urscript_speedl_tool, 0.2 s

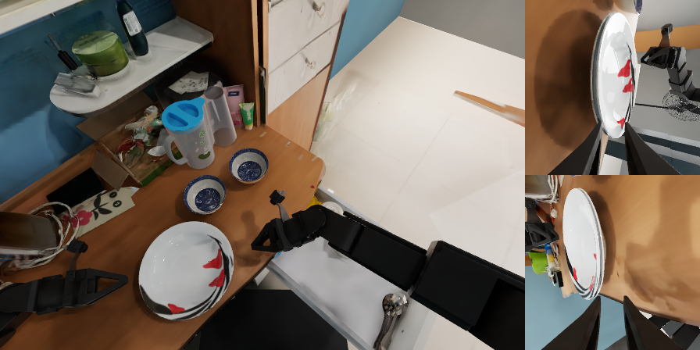R -19 580 138, -81 55 -19, 51 83 22, 22. L -329 572 59, 89 38 24, 39 -92 0, 22. Base. Camera 646, -1 86 50, 100 2 0

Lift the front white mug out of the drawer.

speedl(in_tool([-0.011, 0.044, -0.109, -0.43, 0.00, -0.17]), a=5) # right
rq_move(197) # right
speedl(in_tool([0.007, 0.070, -0.042, -0.14, 0.05, 0.33]), a=5) # left
rq_move(198) # left
set_base([0.000, 0.000, 0.00])
